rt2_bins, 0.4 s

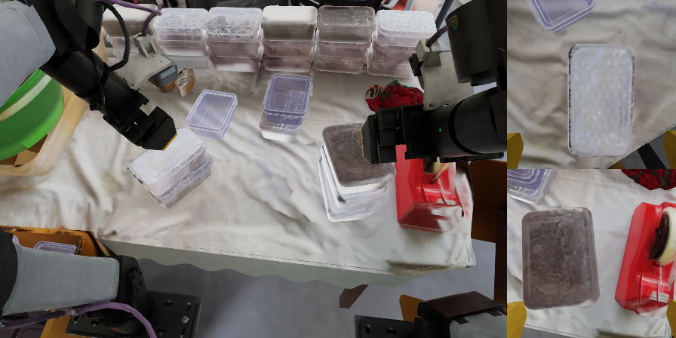R 228 -169 219, 56 10 -82, 17 -98 -1, 93. L 265 236 182, 30 -17 -94, -58 -82 -3, 92. Camera -85 -8 566, 57 12 -81, 12 -99 -5

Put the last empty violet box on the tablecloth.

0 128 128 128 128 128 128 0 154 102 124 124 135 144 1
